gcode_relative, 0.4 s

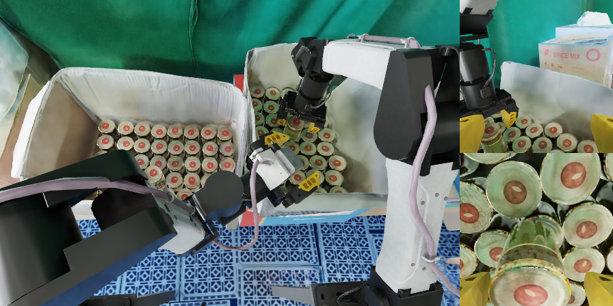R 434 -219 308, -2 -1 -100, -33 -94 1, 67. L 258 -148 461, 52 -86 5, -85 -52 -6, 81. Camera 53 5 888, 46 -5 -89, -5 -100 3

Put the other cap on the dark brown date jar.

T1 G91 G1 X0.8 Y-1.8 Z0.1 A0.2 B0.0 C0.0 S67.7
T2 G91 G1 X0.0 Y0.0 Z0.0 A0.0 B0.0 C0.0 S80.4
